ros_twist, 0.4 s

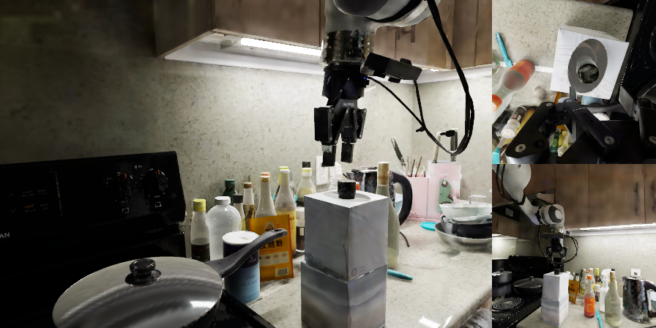R 513 20 326, 7 1 -100, -16 99 0, 60. Camera 140 489 396, 81 -57 -13, -58 -82 -3

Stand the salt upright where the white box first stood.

twist: {linear: {x: 0.201, y: 0.101, z: -0.113}, angular: {x: 0.01, y: -0.14, z: -0.10}}
gripper: {position: 0.088}
